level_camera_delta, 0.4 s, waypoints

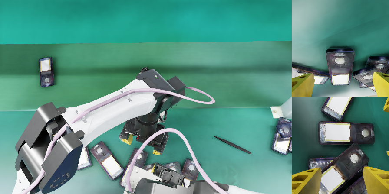R 14 683 93, -38 86 35, 37 -21 91, 51. L -9 703 201, -9 96 -27, 93 -1 -36, 69. Camera 763, 0 89 45, 100 0 0

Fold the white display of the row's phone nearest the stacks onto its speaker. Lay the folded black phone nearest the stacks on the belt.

R497498498500499500499 L493500494496501504499
